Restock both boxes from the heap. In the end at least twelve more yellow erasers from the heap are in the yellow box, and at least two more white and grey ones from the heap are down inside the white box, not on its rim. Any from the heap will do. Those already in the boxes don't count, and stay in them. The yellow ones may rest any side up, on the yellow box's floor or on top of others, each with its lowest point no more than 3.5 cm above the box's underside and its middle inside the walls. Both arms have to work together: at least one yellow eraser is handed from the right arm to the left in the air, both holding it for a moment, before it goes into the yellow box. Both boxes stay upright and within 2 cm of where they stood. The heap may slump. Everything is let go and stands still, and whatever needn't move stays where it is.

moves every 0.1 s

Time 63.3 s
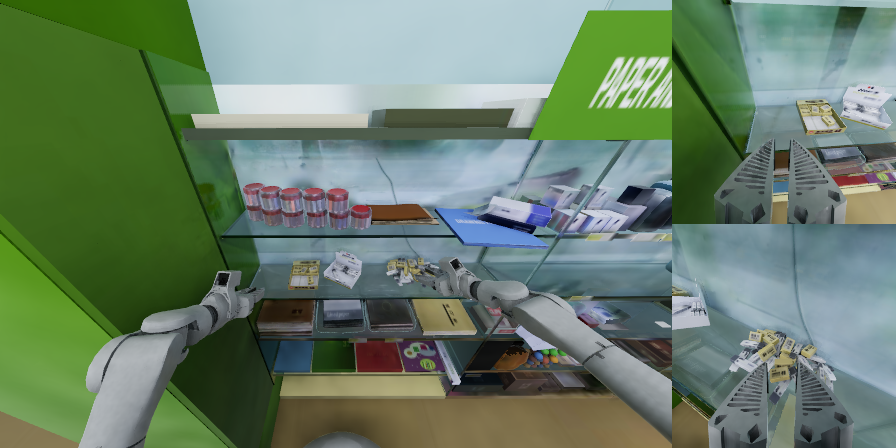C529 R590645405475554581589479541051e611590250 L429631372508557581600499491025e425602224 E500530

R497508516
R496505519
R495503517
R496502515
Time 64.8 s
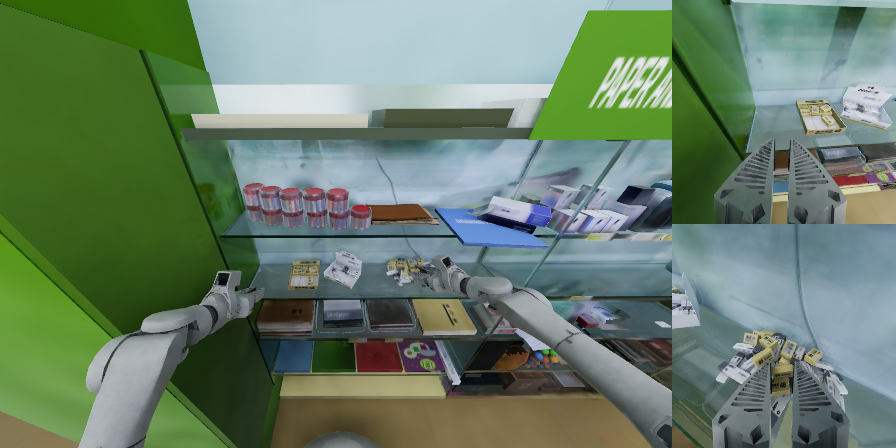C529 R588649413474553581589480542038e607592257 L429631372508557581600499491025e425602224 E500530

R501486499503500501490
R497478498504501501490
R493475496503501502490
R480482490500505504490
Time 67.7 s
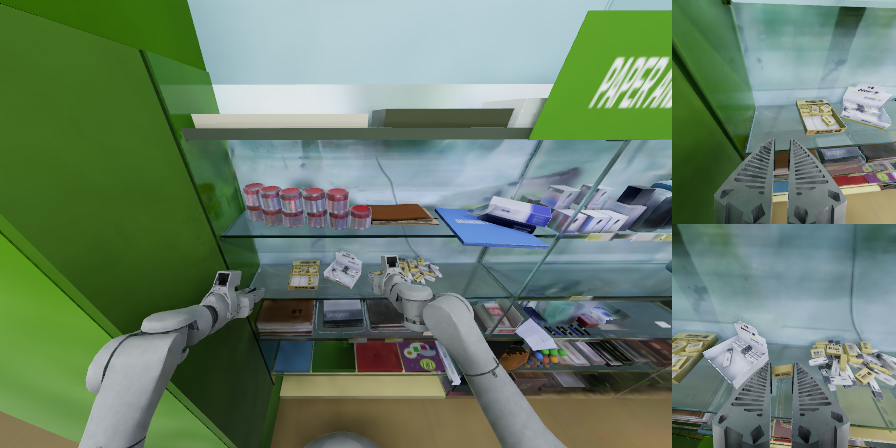C529 R537636396494555584600499508038e567608249 L429631372508557581600499491025e425602224 E500530

R444497508503498501490
R438496509503497501490
R437496510503497501490
R437496510503497501490
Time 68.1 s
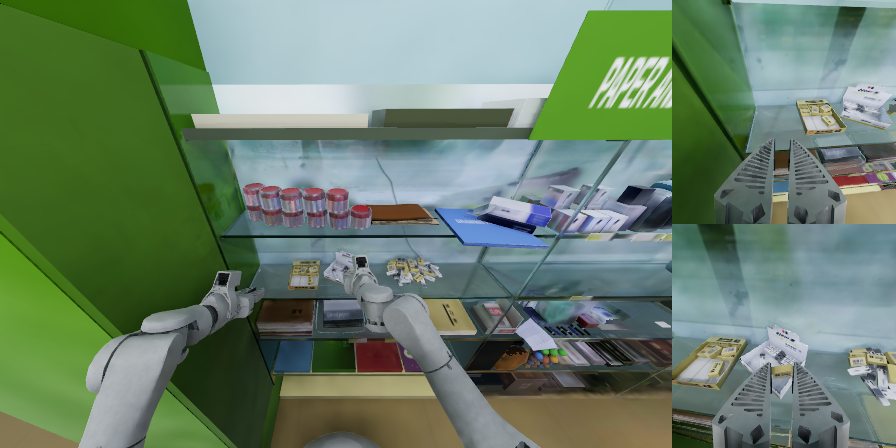C529 R511636398489552585599500513038e557607253 L429631372508557581600499491025e425602224 E500530

R436496510503497501490
R436496509503497501490
R436497507503497501490
R436497502503497501490
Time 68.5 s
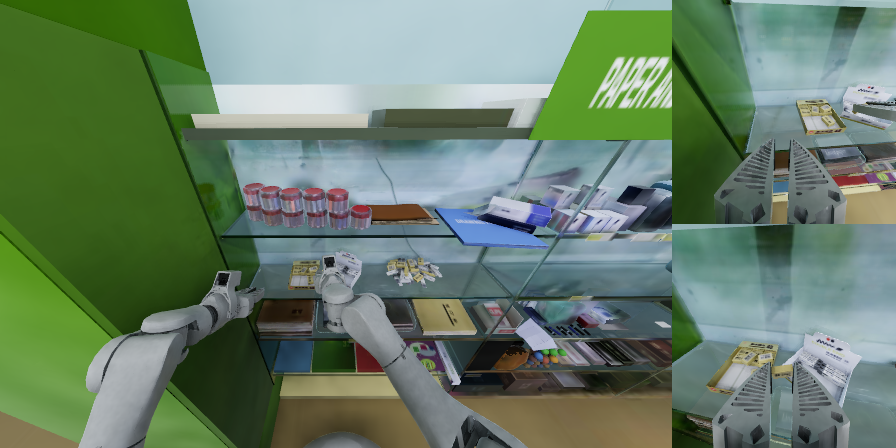C529 R485636400484549585598500519038e546605257 L429631372508557581600499491025e425602224 E500530

R435498497503497502490
R437500497503497502490
R440502498503497501490
R462511511500498500490
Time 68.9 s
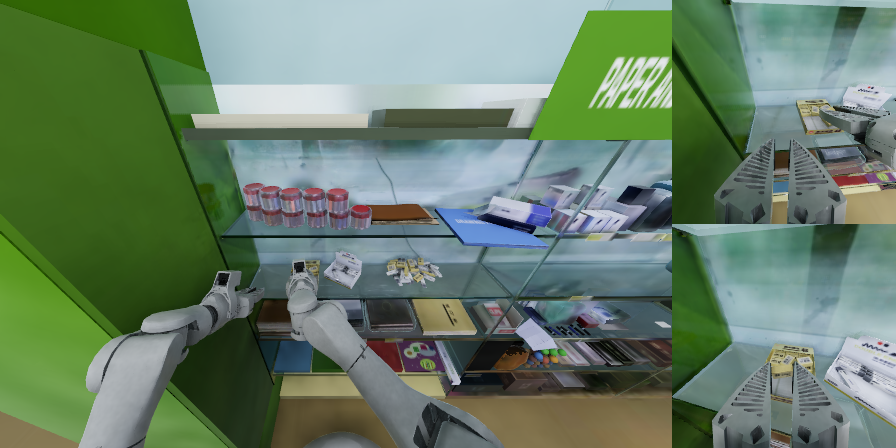C529 R462637398479547586597502523038e536601259 L429631372508557581600499491025e425602224 E500530

R482519524497499499490
R496521521494501499490
R499520510492501498490
R499518503494500498490
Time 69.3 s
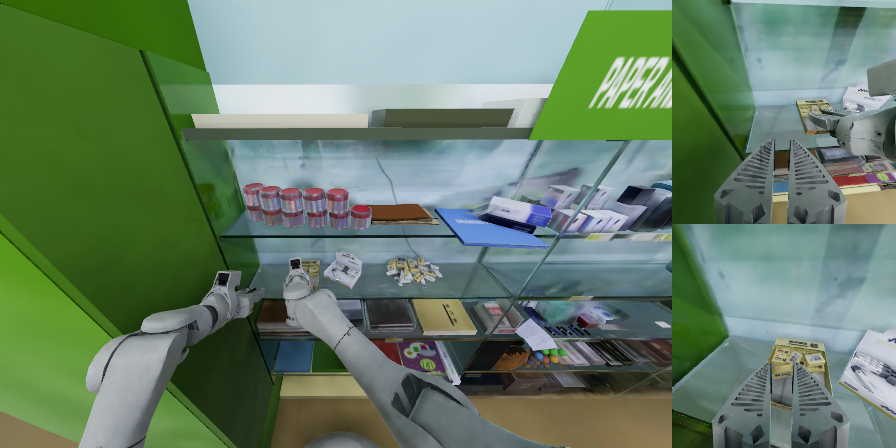C529 R457646404479554581597502523038e530595268 L429631372508557581600499491025e425602224 E500530

R500517502497500499490e504498512
R501510501499500500514e506501508
R505502504501501499510
R504500502500501499508
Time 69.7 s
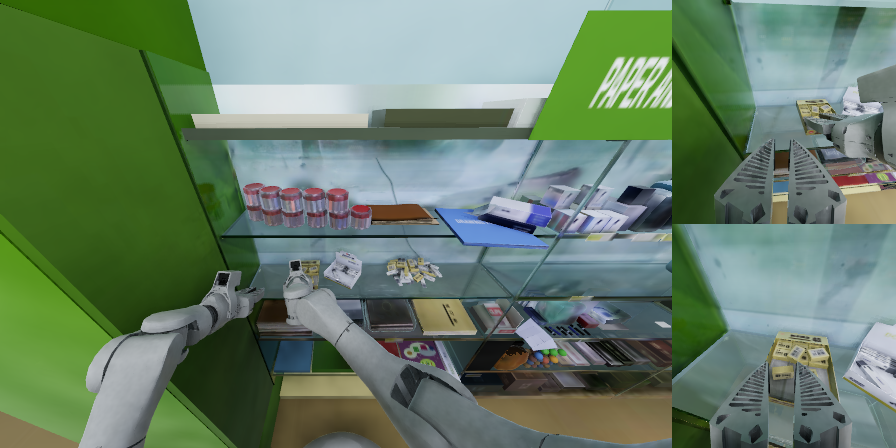C529 R457650404479556580597502524046e530595270 L429631372508557581600499491025e425602224 E500530

R503500502
R502500502
R503501501
R503501501
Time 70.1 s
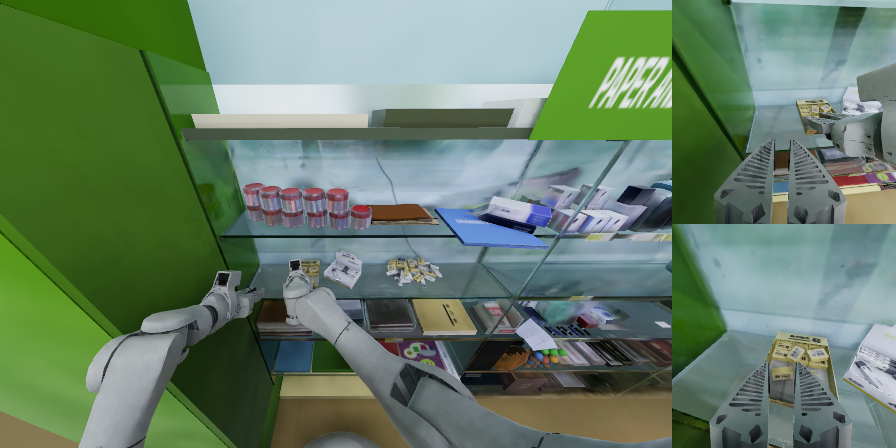C529 R457650404480556580597502523046e530595271 L429631372508557581600499491025e425602224 E500530

R502501501
hold
hold
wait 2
R501494495502500501500
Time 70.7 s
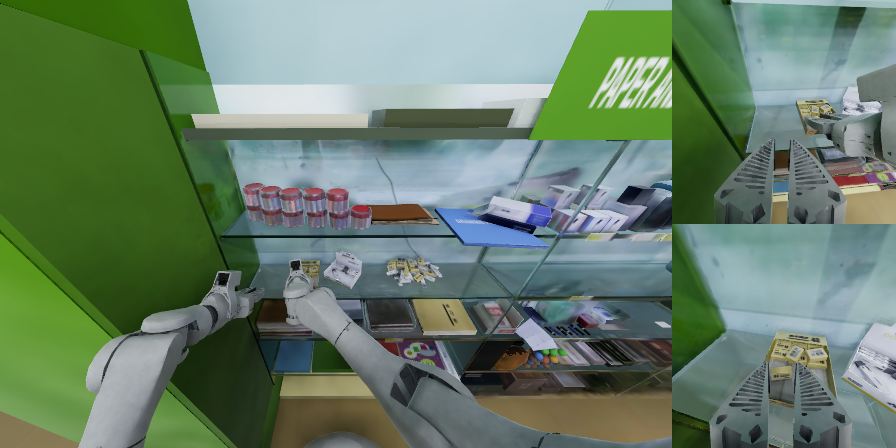C529 R458649404480556580597502523046e530595270 L429631372508557581600499491025e425602224 E500530

R502488490503500501500
R510482483505501501500
R516479479505501500500
R535485485502505498493
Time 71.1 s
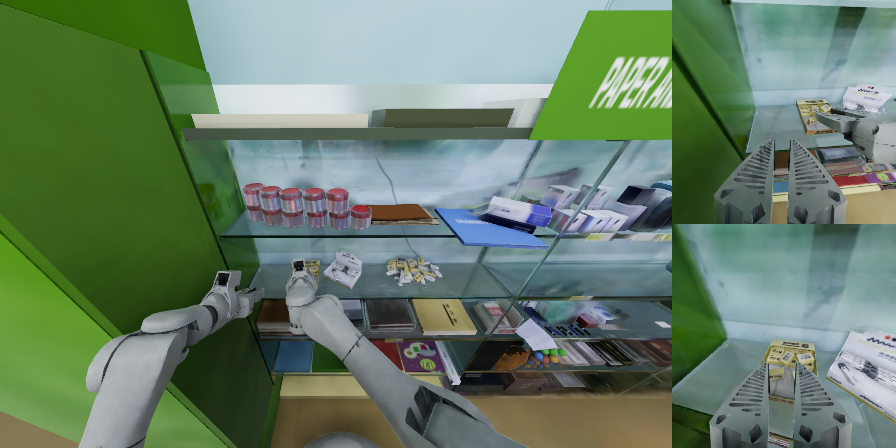C529 R464641400482551584598501520045e535599264 L429631372508557581600499491025e425602224 E500530

R550490494499509496493
R561493501498511496490
R561494501498511496495
R561497500498511496495e496501486
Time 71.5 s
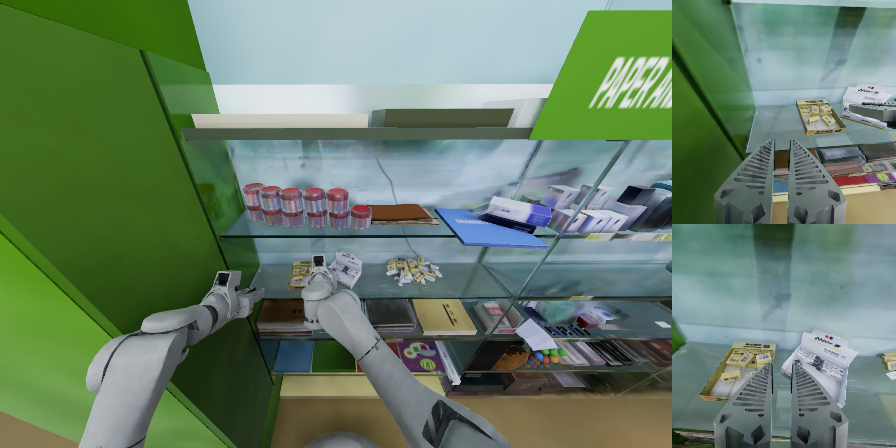C529 R490637401500552585600495504033e538602260 L429631372508557581600499491025e425602224 E500530

R560498499498511496500e492500484
R557501496498511497500
R558501497499511497500
R561501498499511497500
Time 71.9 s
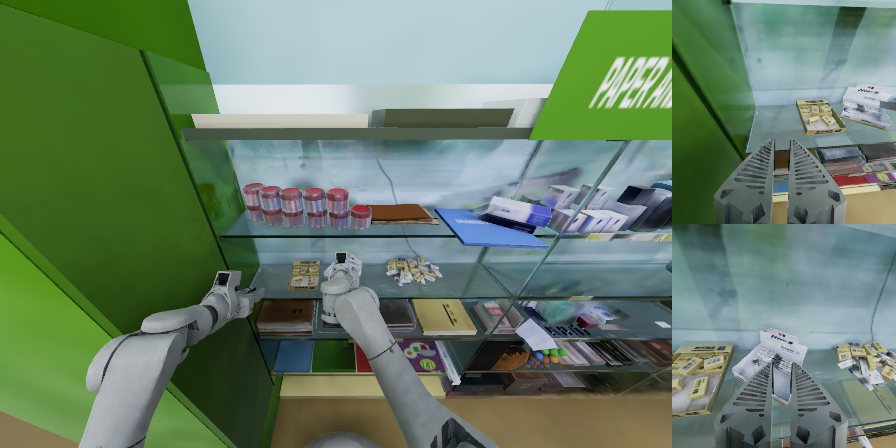C529 R515636402516553583599490487031e537602256 L429631372508557581600499491025e425602224 E500530

R563502498498512496500e493498493
R563502499498512496500e488496495
R556503498498511497500
R558501500499511497500
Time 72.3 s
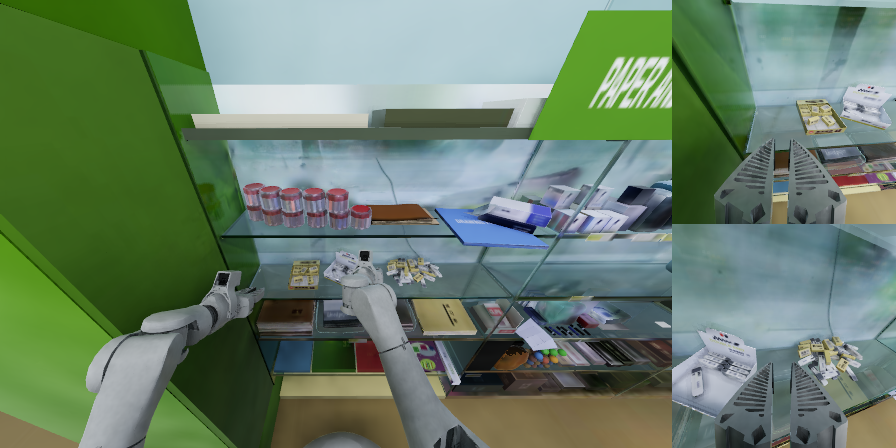C529 R542637402533553578594484470031e535601256 L429631372508557581600499491025e425602224 E500530

R560500502499512496500
R560499504499512496500e494495512
R558500505499512496500e492493515
R541505507496508500500
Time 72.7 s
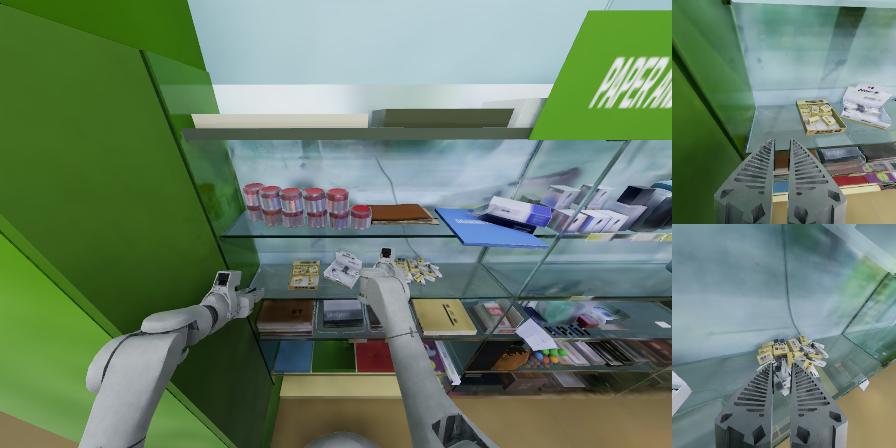C529 R568638403550552569586478455031e534599262 L429631372508557581600499491025e425602224 E500530

R531507511493505503500
R516507512493502505500
R504505511494500506500
R497503507497499504500
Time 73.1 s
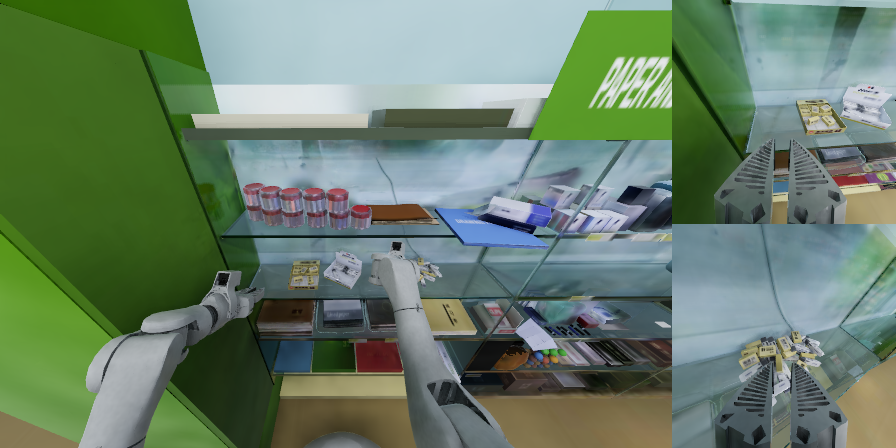C529 R576641406550561562586478453031e534596271 L429631372508557581600499491025e425602224 E500530

R496500504
R495501502
R495501501
R495501501
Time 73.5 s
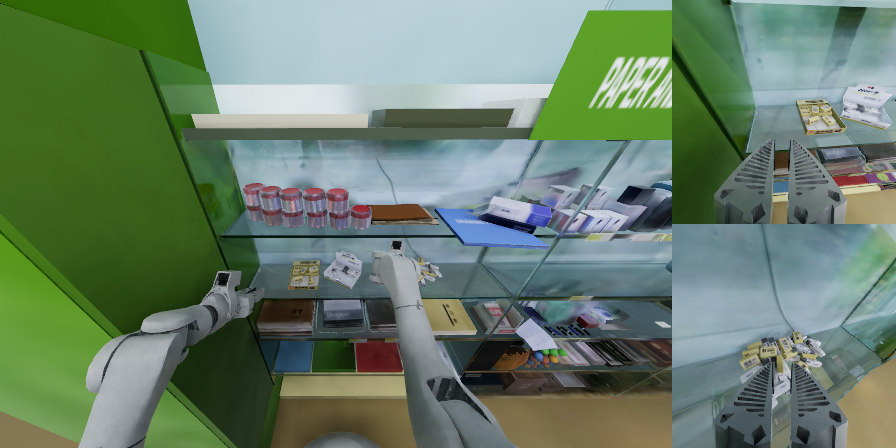C529 R576641407549561562586479453031e533596272 L429631372508557581600499491025e425602224 E500530

R497501501
R498500500
R498500500
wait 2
R502504505500498500500
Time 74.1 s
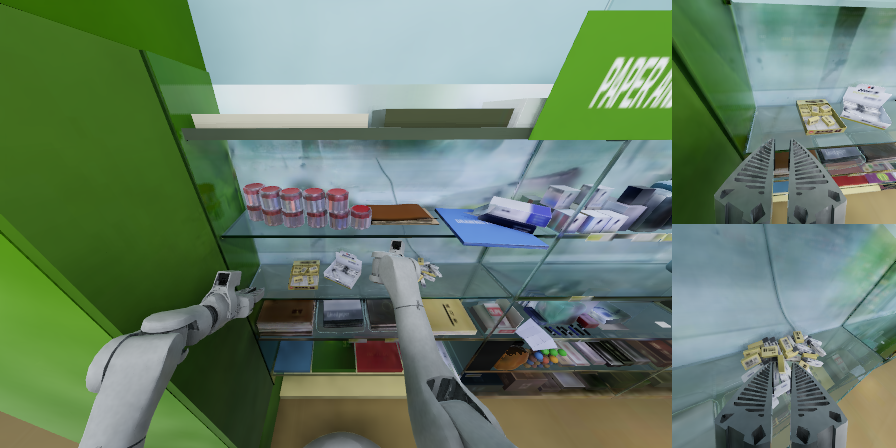C529 R575641407548562562586479454031e534596272 L429631372508557581600499491025e425602224 E500530

R506509509499496500500
R511511511500497499500
R513511511
R513509511
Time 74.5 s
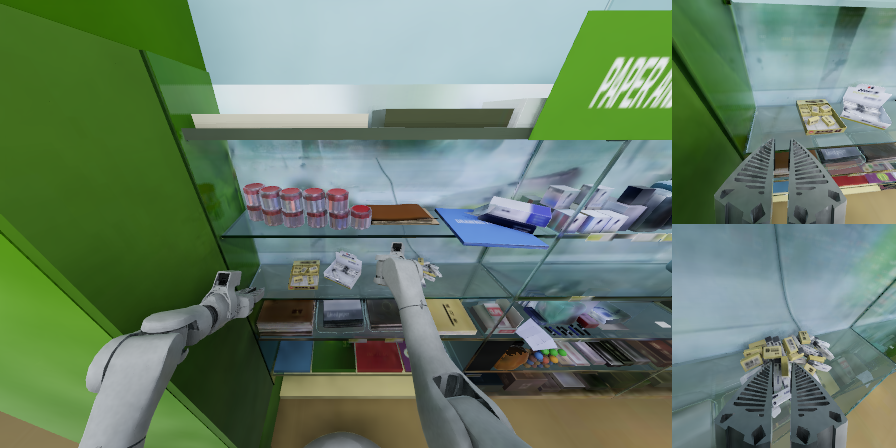C529 R576645411546562564588479458031e537597274 L429631372508557581600499491025e425602224 E500530

R511507510
R508503507500500500476
R506500503500500500476
R505499501500501500492
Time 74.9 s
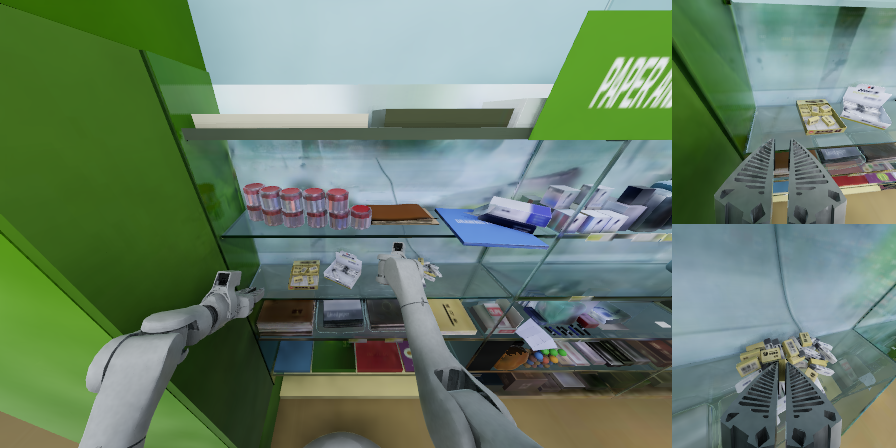C529 R578647413545562564588479458011e539597276 L429631372508557581600499491025e425602224 E500530

R504500500
R504500500
R503500499
R502500499500500500504
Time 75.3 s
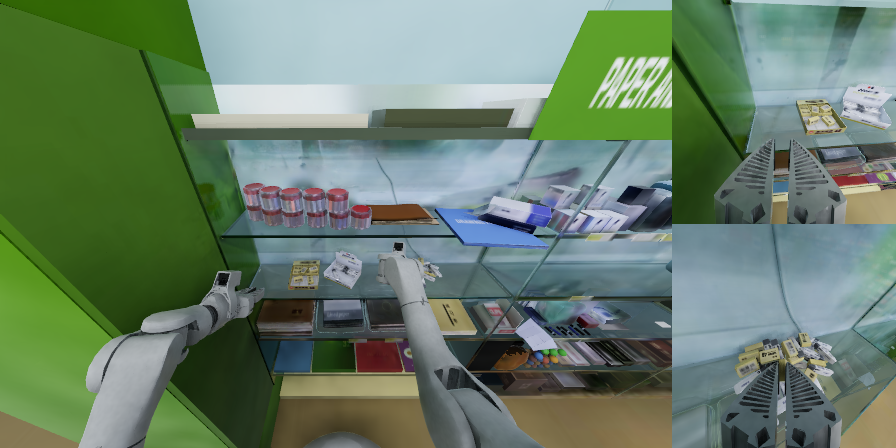C529 R579647413546562564588479458011e539597276 L429631372508557581600499491025e425602224 E500530

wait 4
R499493498501500499500
R497485495503500499500
R483483489504494501500
R471485484504489503500
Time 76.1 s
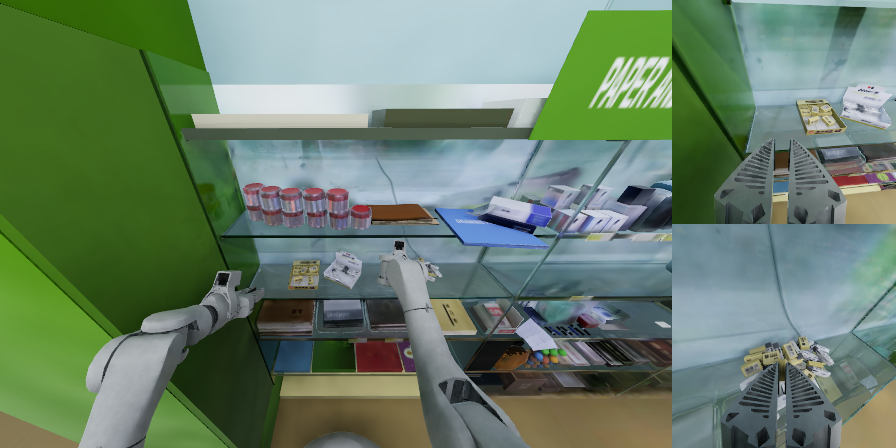C529 R575641411542560569590482461011e540599271 L429631372508557581600499491025e425602224 E500530

R462493478503484506500
R457498475502480508500
R460501475501481508500
R465501477501483507500
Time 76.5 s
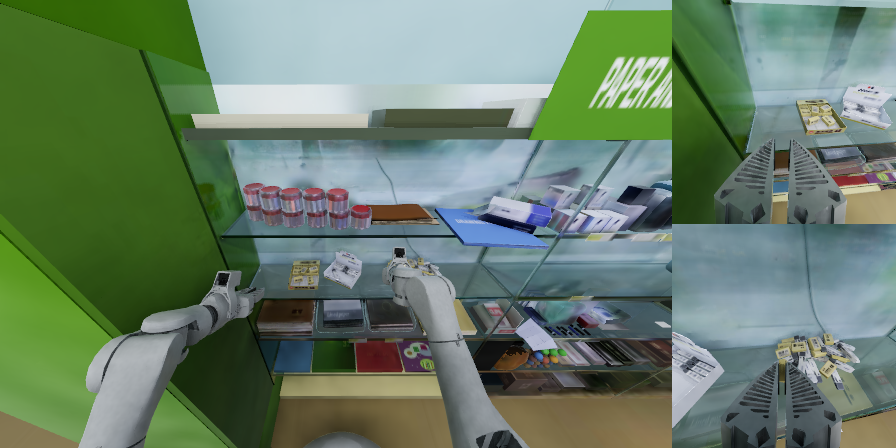C529 R560640404519561577598493482011e548605259 L429631372508557581600499491025e425602224 E500530

R473501483500487505500
R482501487499491503500
R492500494500496501500
R498500498
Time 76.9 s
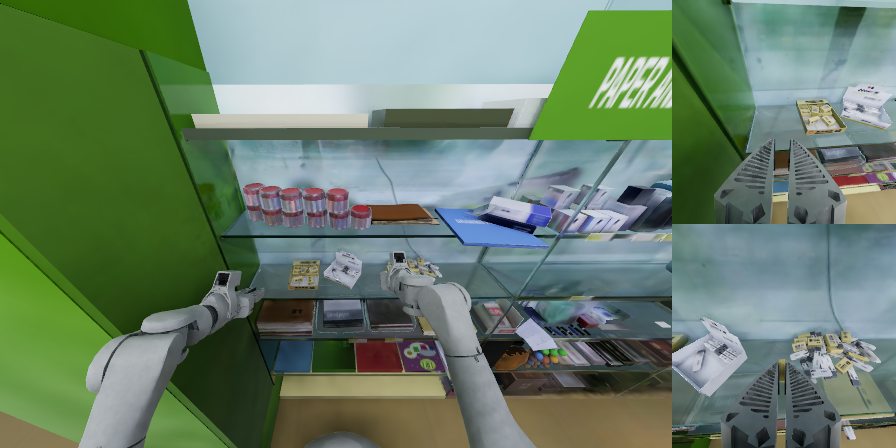C529 R551640399504562579600498496010e553607254 L429631372508557581600499491025e425602224 E500530

hold
R499498501
R499498501
R499498501
